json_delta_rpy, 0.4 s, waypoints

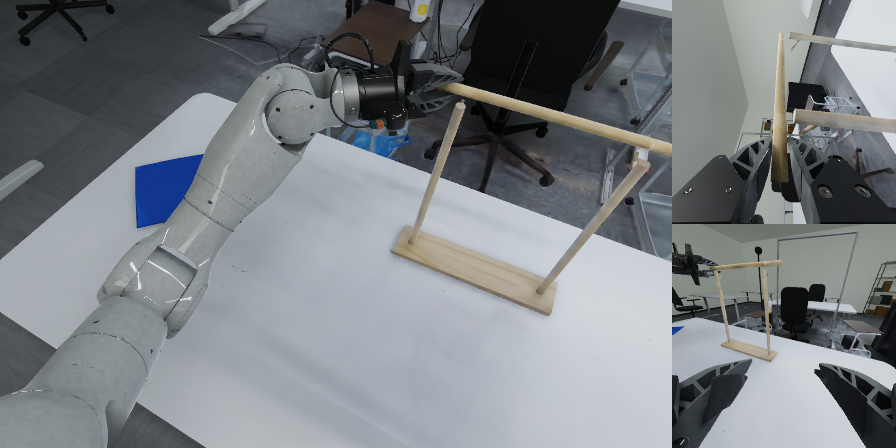R 357 -403 253, 89 38 -26, 39 -92 -2, 79. L 669 78 393, 65 -76 -6, -10 -1 -100, 15. Camera 96 -14 787, 53 27 -81, 46 -89 0

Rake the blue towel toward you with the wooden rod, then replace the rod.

{"left": {"position": {"x": -1.1, "y": 3.0, "z": -24.1}, "rotation": {"roll": 0.1, "pitch": 0.2, "yaw": 0.2}, "grip": 0.00}}
